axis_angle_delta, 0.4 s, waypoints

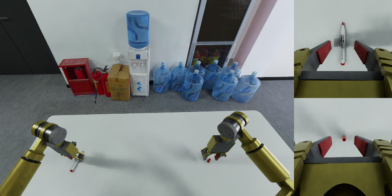R 405 -358 49, 1 1 -100, -1 -100 -1, 58. L 413 398 26, 10 -2 -99, -23 -97 0, 59. Base. Camera 60 1 827, 73 -1 -68, 0 -100 0

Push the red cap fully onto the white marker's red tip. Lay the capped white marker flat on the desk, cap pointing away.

right position: 0.0 -0.2 -0.6; rotation: -0.90 -0.44 -0.01 0.4; gripper: 3.3
left position: 0.0 0.0 -0.2; rotation: 0.57 0.78 0.27 0.1; gripper: 3.3
base: 0.0 0.0 0.0
